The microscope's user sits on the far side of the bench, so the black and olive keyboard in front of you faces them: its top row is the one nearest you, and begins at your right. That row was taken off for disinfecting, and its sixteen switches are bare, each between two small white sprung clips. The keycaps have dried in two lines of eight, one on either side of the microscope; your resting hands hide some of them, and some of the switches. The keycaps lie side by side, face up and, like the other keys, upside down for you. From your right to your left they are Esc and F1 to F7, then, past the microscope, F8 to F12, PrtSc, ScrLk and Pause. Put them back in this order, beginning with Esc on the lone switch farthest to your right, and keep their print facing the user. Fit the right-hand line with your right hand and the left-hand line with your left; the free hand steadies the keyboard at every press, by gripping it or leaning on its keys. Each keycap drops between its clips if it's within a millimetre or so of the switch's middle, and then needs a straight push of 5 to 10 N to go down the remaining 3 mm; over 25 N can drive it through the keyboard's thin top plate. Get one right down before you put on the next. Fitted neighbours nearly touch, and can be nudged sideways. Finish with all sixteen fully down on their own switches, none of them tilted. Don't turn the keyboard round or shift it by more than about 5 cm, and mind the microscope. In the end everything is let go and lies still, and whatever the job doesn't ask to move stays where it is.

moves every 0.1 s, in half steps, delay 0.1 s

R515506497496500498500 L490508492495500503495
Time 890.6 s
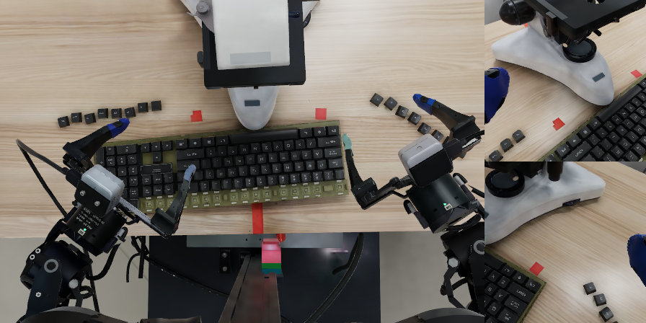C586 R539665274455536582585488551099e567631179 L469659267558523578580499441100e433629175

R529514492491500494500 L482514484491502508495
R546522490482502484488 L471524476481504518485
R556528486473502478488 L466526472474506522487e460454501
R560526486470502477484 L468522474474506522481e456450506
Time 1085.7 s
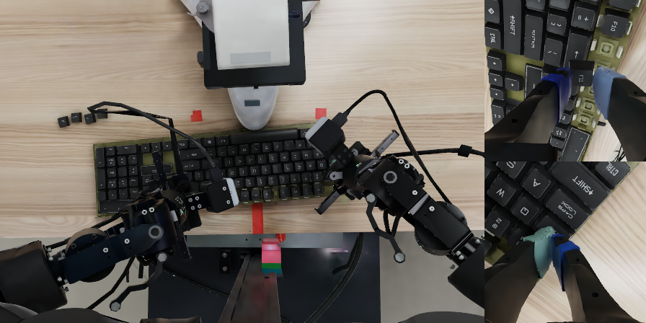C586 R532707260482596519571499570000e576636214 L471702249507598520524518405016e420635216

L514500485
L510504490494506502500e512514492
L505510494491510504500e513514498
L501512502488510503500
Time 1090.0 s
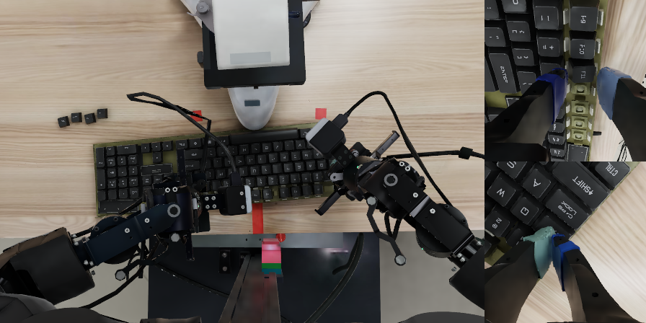C586 R532707260482596520571499570000e576636214 L473707246502600503506503400021e426640219

L501486504
L501492504
L501494504
L501496504
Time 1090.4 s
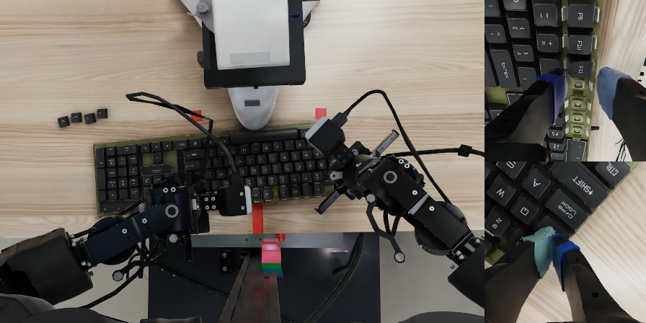C586 R532707260482596519571499570000e576636214 L474705245502600503506503400021e425640219

L501496504
L501496504
L501496504
hold
hold
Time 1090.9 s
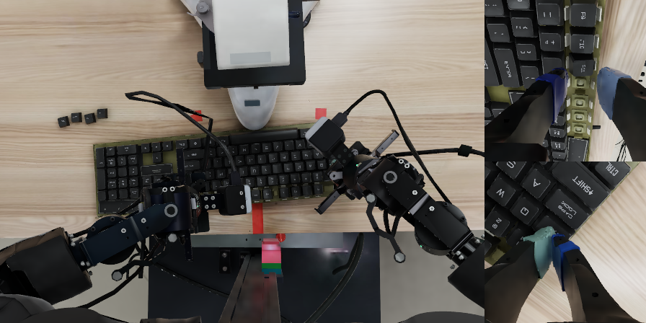C586 R532707260482596519571499570000e576636214 L474705246503600503506503400021e425639219

hold
hold
R499500498 L499502498491494497479
R502502496 L497504499482488495479
R503504493 L493506505487492499492
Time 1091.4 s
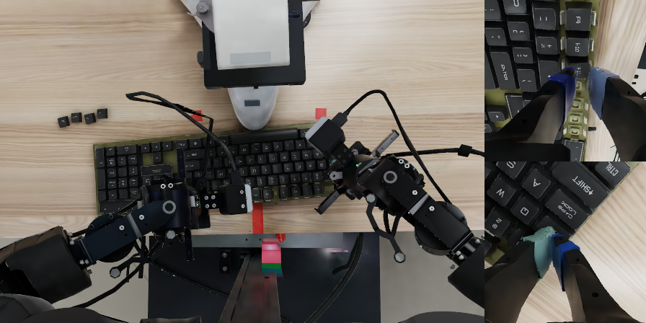C586 R532707260482596519571499570000e576636214 L474704245506600499508498400005e425639220

R503506491 L493508505492500503500
R502506489 L501508497492504503500
R504506488 L502508499494506502500
R504506488 L499510496497504502500
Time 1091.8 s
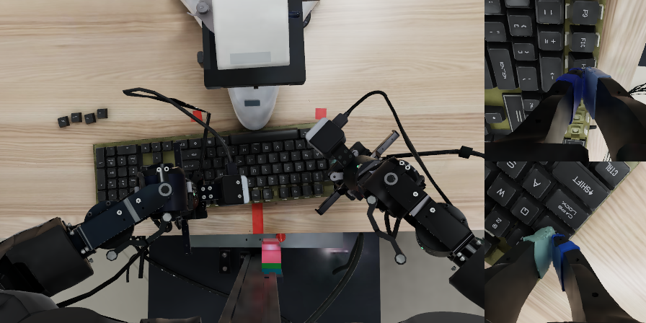C586 R532707260481596520571499570000e576636214 L473705246505600493509493401000e426639221

R504506488 L498510494
R502506489 L502510489e500496510
R502506489 L501512487e498496508
R504506488 L498512489
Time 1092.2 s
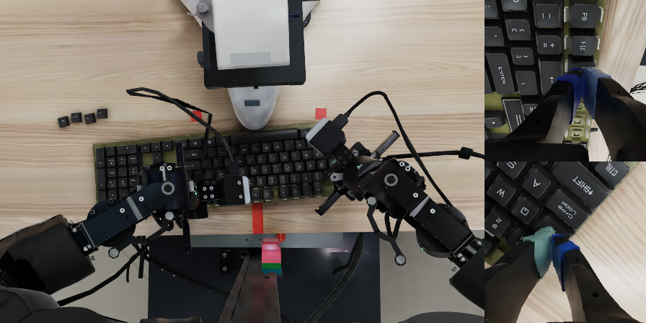C586 R532707260481596521571499570000e576636214 L474706246505600493507492401000e426639222

R504506488 L494512487
R502506489 L495510486
R502506489 L495510486
R504506488 L495508486
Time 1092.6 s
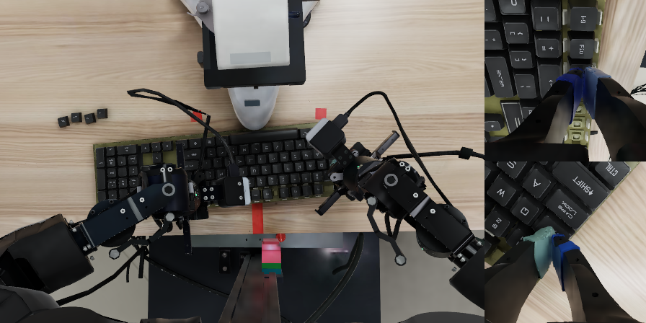C586 R532707260481596521571499570000e576636214 L474707246505600493508493401000e426639223

R504506488 L495508486
R502504492 L496506491
R499502496 L498504494
R499500498 L499502496
R499498503 L500502500
hold
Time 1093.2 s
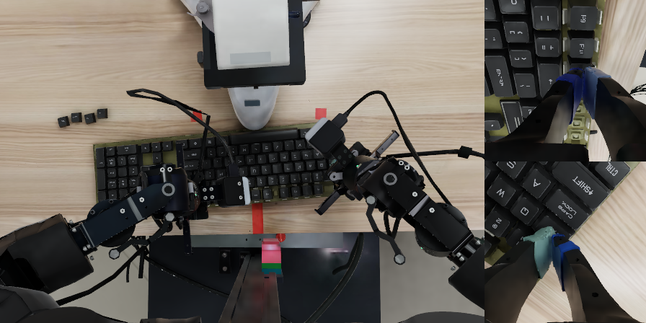C586 R532707260482596520571499570000e576636214 L473707246505600493508492401000e426639223

L501504497
L499504496
L499504496
L499504496
L499504496
L499504496
L499502496
L499502496
L501502497
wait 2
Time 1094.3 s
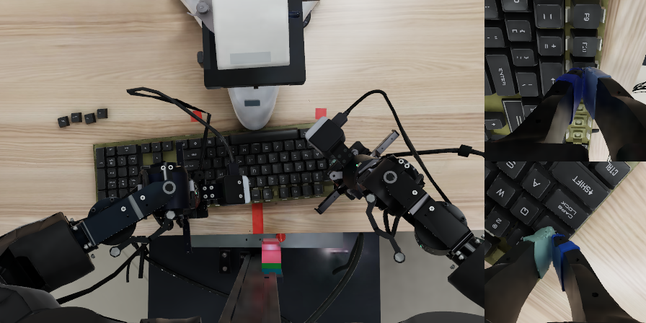C586 R532707260482596519571499570000e576636214 L473707246504600492508492401000e426639223

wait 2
L497486499
L496472501
L476472519501500502526
L460476541507498500526
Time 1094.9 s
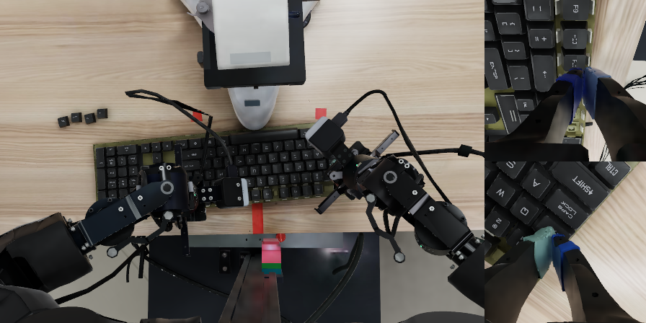C586 R532707260482596519571499570000e576636214 L472705245503599490507490401004e425638223

L444482560513494501519
L441488559516492502500
L448492552516492502500
L445494554517494503500e476468504
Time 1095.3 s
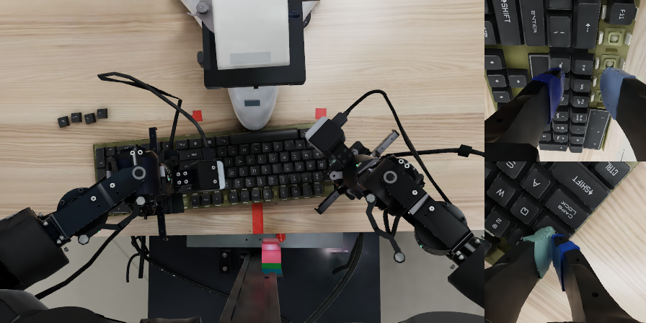C586 R532707260482596519571499570000e576636214 L463703253502600496510496401026e420633223

L443492558516494502500e478468507
L439494556515494504500
L443496555515492504500
L447496560517492503500
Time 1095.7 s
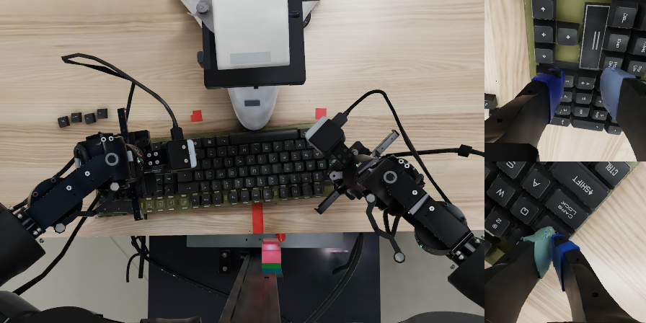C586 R532707260482596519571499570000e576636214 L452703262501600505514505401026e417629224

L446494566518492502500
L446496566517492503500
L449496567517492503500
L455494562515494504500
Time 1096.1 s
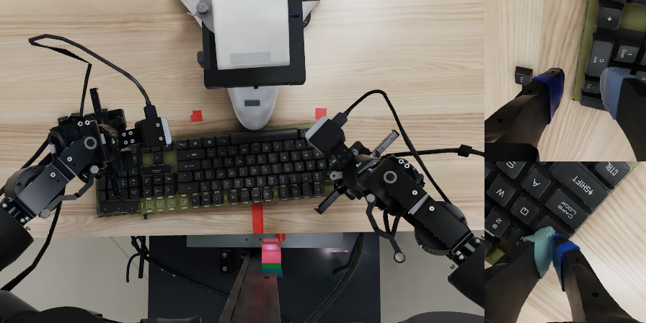C586 R532707260482596519571499570000e576636214 L442704273498599514518514403026e416627225

L473494542510496500500e498488518
L483498536506498498500e501490519
L481506530
L478506527504498502500
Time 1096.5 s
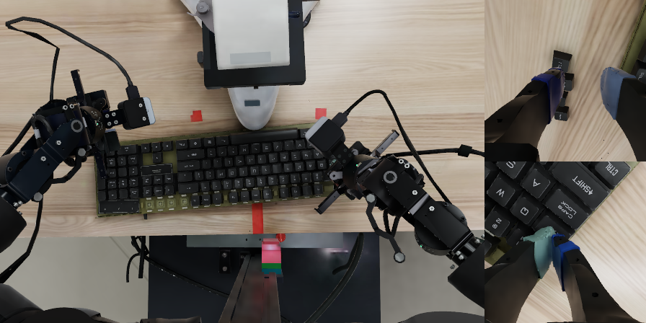C586 R532707260482596519571499570000e576636214 L435704280496598519520520404026e416626228

L490504524
L492504520
L494502519
L496500512
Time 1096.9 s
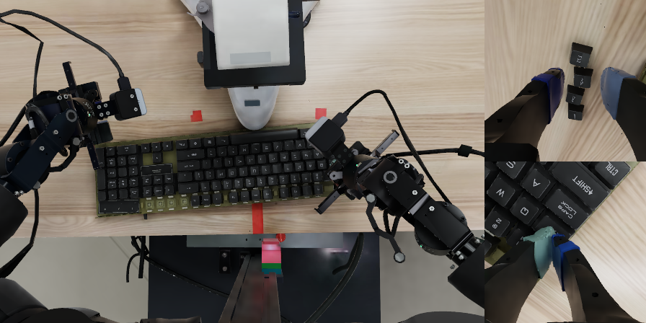C586 R532707260482596519571499570000e576636214 L432706284495598520521521404026e418627230

L501502509501506497500
L503508505499512498500
L503510505497514499500
L505506504497510499500
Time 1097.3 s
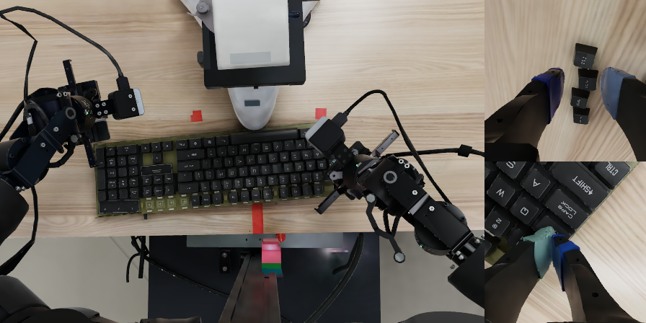C586 R532707260482596519571499570000e576636214 L431708284497598519516519403026e418627231

L505500507
L505496507
L505496507
L505496507
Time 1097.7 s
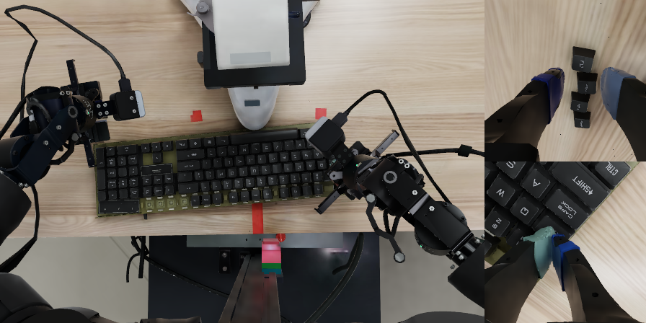C586 R532707260482596519571499570000e576636214 L432709284497598518514518403026e419627232

L505496507
L503496505
L504498502
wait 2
L494510499497504499500
L489520498493508500500
L488524496491512501500
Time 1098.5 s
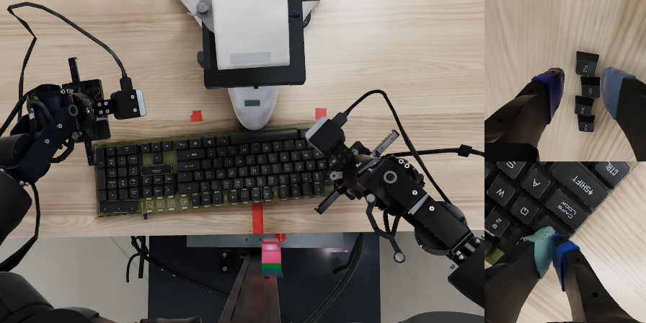C586 R532707260482597519571499570000e576636214 L432709285499598518511518402026e420628232

L492522498491512501500
L497514499496510501500
L497508499497506502500
L495504496
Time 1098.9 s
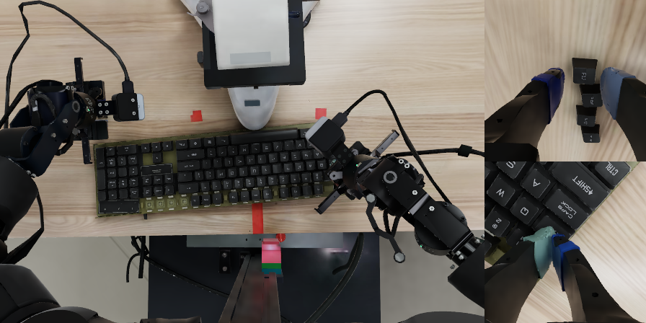C586 R532707260482597519571499570000e576636214 L431713285499599513503513401026e422629235

hold
L499502498499500498485
L499502498499500498485
L496502498500500500491
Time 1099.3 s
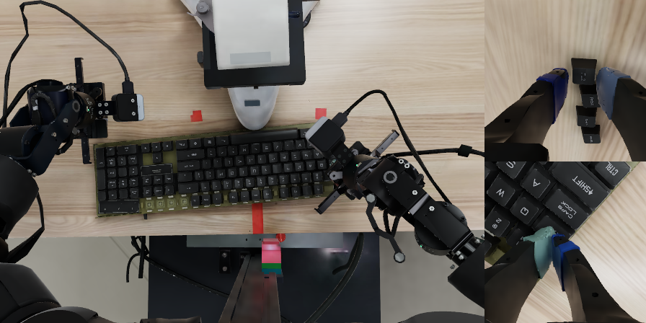C586 R532707260482597519571499570000e576636214 L431713285500599513503513401016e422629236

hold
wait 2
L501486497500500500506
L502470499
L509454489502498499500
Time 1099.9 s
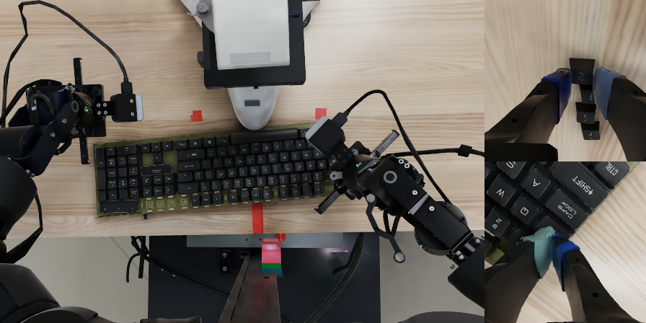C586 R532707260482597519571499570000e576636214 L430711284498599512502512401016e420627234

L522444483503494498500
L538458464504494495500
L548476450504494492500
L544486448503494493500
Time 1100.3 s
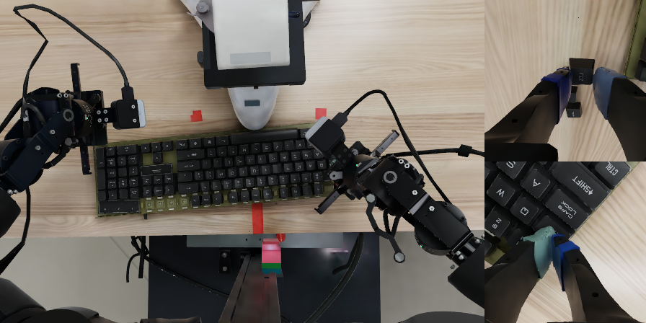C586 R532707260482597519571499570000e576636214 L435704279499599513506513401016e416624229

L544488451504492495500
L547490451504492495500
L549494445503492493500
L550494446504492495500
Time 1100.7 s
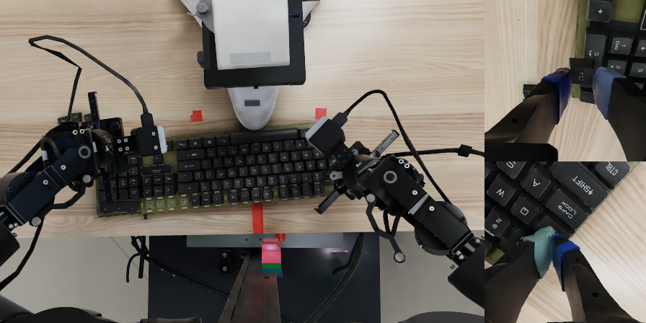C586 R532707260482597519571499570000e576636214 L444702269502599516512515402016e413623224

L553496447504492495500
L556496447503492493500
L557498445501492494500
L558500446501494494500
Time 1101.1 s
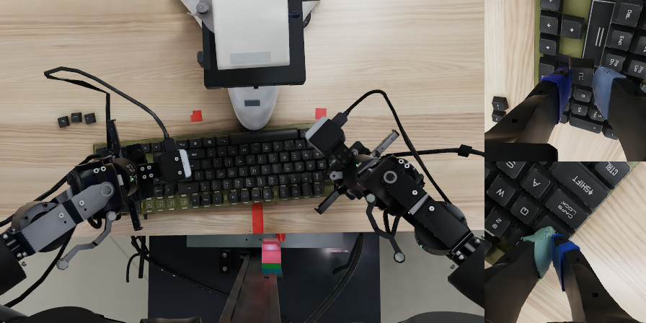C586 R532707260482597519571499570000e576636214 L454702258504598519520518404016e414625219

L558500451501494494500e516532477
L536500468e513526479
L530498480
L523496487
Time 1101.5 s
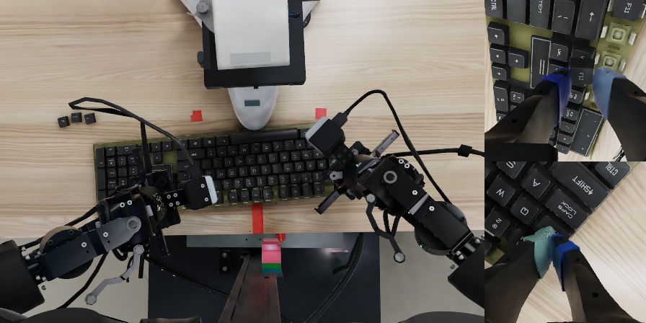C586 R532707260482597519571499570000e576636214 L462702250505598519522517404016e415629217

L528498481
L524500481
L519500482
L516500484499498498500
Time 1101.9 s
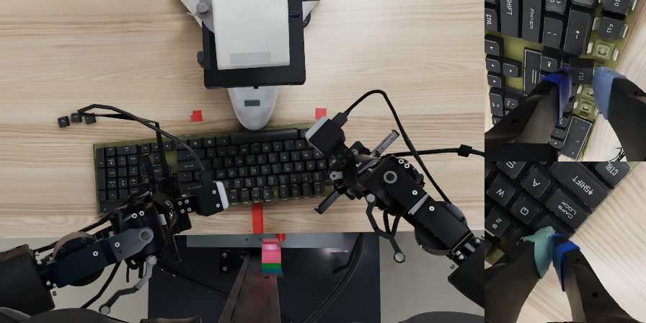C586 R532707260482597519571499570000e576636214 L466702248505598520523519404016e417632216

L509500492e506510484
L504506495494504502500e509512492
L501510502491508504500
L499510506489510505500
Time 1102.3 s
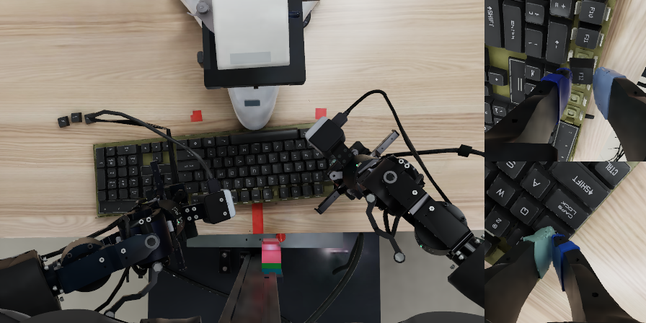C586 R532707260482597519571499570000e576636214 L469703245506598517520515403016e419634215

L496510508489510505500
L497506507495504503500
L496502508
L497500502
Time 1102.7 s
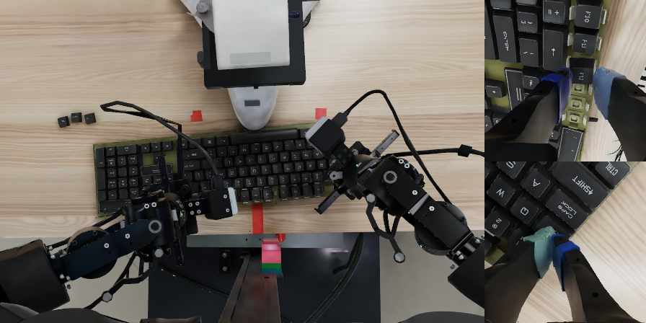C586 R532707260482597519571499570000e576636214 L469704245505599511514510402016e420635217

L497500502
L497500502
L497500502
L497500502
L497502499498502501500
L498502497498506504500
L499502498498506504500
L503504501496506501500
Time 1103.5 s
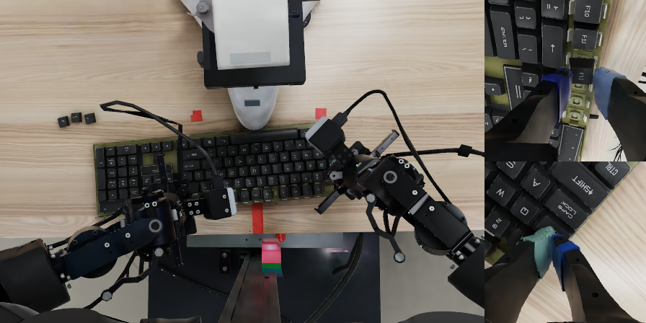C586 R532707260482597519571499570000e576636214 L468705245503599510513509401016e420635217

L501506497494506502500
L501506497494506502500
R501502497 L502504496494506502500
R501504494 L502504499496504501500
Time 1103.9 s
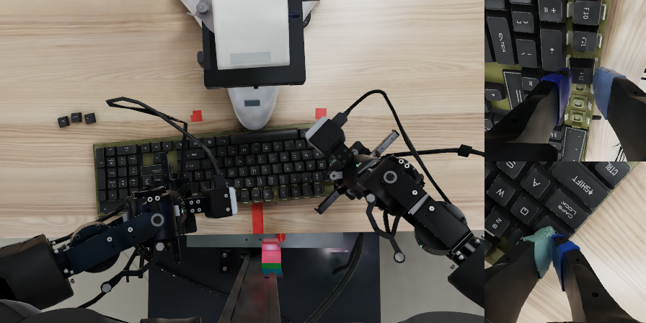C586 R532707260482597519571499570000e576636214 L468706245502600507510507401016e421636218

R502506492 L503504498496504501500
R502506489 L503504498496504501500
R504506488 L503504498e505508494
R504508488 L501506497e504506492
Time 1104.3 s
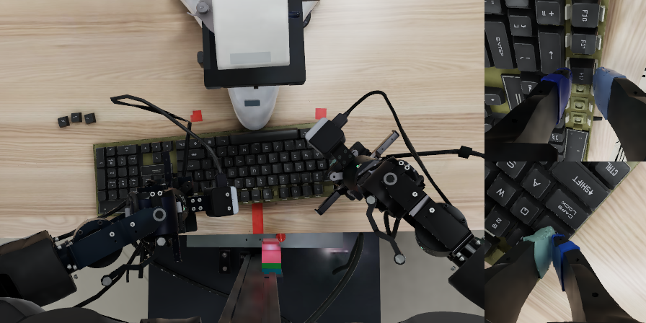C586 R532707260482596520571499570000e576636214 L468706245502600504508504400016e422636219

R504508488 L500504500
R504508488 L500504500
R504506488 L502502499499502498514
R504508488 L502502499499502498505
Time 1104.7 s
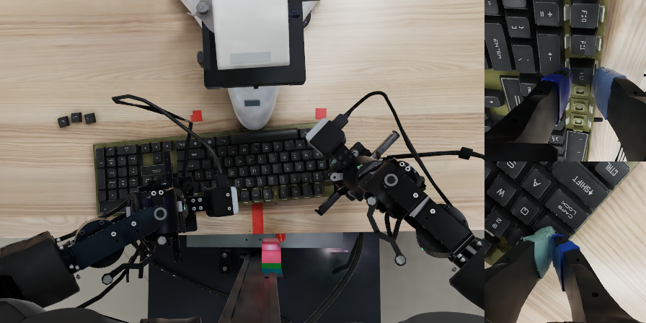C586 R532707260481596521571499570000e576636214 L468707245501600504507504400018e422637218

R504508488
R504508488
R504506488
R502506489
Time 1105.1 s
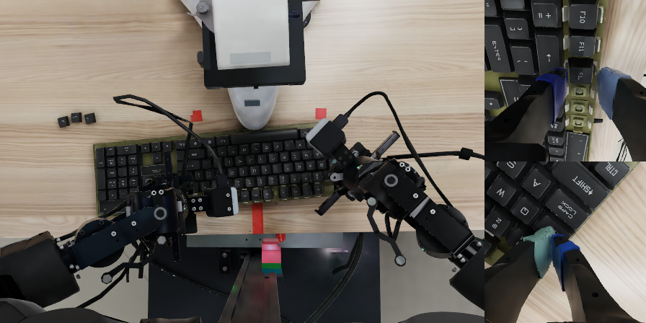C586 R532707260481596521571498570000e577636214 L468707245502600504506504400021e422637218

R504506488
R503504493 L500496500
R501502497 L500492500
R499502498 L501486502
R499500503 L499484503
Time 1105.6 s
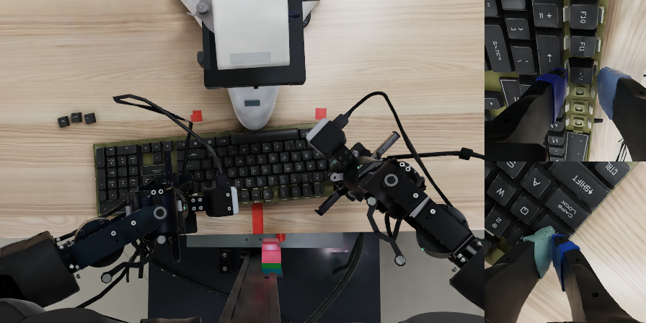C586 R532707260482596520571499570000e576636214 L468707245502600503507503400021e422637218

R498500504 L499486503
L499492503
L499494503
L498496504
